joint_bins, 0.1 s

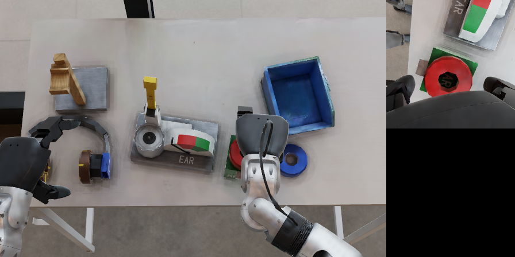R joints -38 -29 53 -2 -50 61 25, 339 -103 72, -1 17 -99, 99 14 2, 88, tips -31 35 128, -34 137 125, -56 47 56. L joints -6 49 -6 -1 12 -7 0, 310 191 150, 25 -62 -74, 88 -18 44, 96, tips 18 22 124, 18 136 129, 44 34 51. Camera 39 1 1029, 34 -1 -94, -3 -100 0

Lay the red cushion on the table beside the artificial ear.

128 128 128 128 128 128 129 127 129 133 129 129 123 129 128 128 128 128 128 128 128 128 128 128 255 128 128 128 128 128 128 128 128 128
